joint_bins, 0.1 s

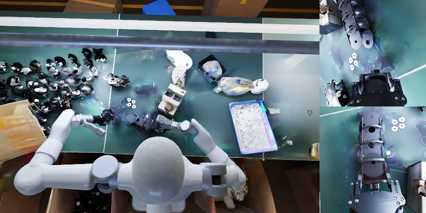R joints 3 35 -38 -117 2 41 43, 290 14 89, 16 69 -70, 97 -24 -1, 59. L joints -58 90 91 -93 7 -44 -29, 318 351 121, 22 -57 -79, -73 44 -52, 59. Camera 62 5 1277, 29 1 -96, 3 -100 0

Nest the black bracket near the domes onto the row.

128 128 128 128 128 128 128 67 124 114 127 140 97 137 97 65
